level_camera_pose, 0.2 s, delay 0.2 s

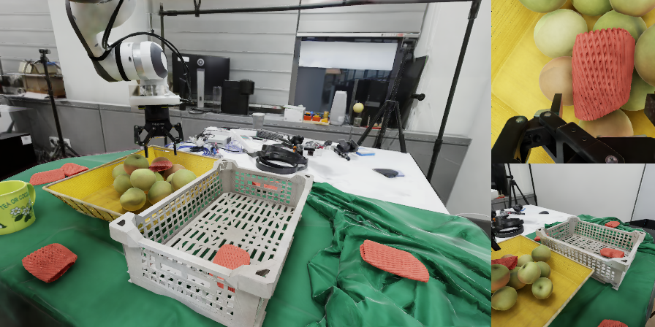R -256 253 728, 14 94 -30, -97 7 -25, 83. Camera 357, 2 34 94, 100 -5 0
R436563432514594470403507475083

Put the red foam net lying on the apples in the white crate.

R436568432514594470403506476084
